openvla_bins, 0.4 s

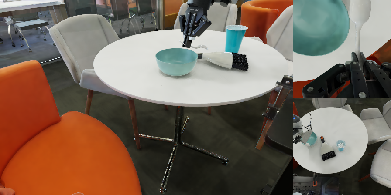R 137 -183 631, -21 89 40, 48 45 -75, 8. Camera 354, -5 -83 -56

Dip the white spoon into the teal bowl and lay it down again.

148 163 135 145 148 107 0
